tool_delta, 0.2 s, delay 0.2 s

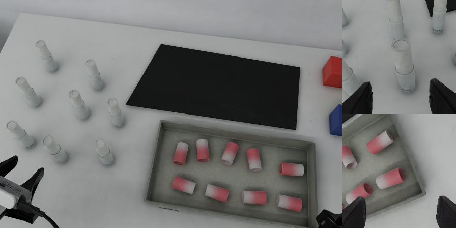R 265 553 90, 0 79 61, 80 37 -48, 58. L -263 581 196, 31 46 83, 91 12 -40, 47. Camera 681, 0 88 47, 100 0 0

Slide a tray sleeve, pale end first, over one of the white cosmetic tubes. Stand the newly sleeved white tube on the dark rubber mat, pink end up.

R493447547472452576484 L494500536490498490499
